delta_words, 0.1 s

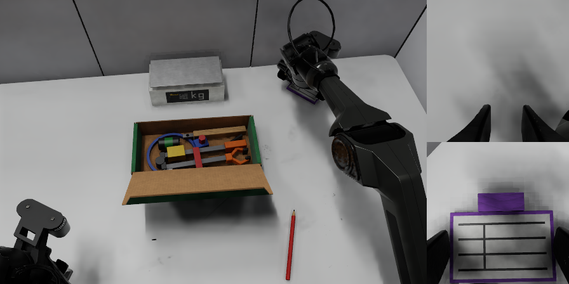R 239 658 600, 31 87 39, 78 0 -63, 83. L -258 604 133, 10 97 20, 91 -1 -42, 24. Camera 677, 0 84 55, 100 0 0

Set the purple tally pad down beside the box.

R left 1 up 3 near 2 tipaway 0 close 9 L tipaway 0 open 1
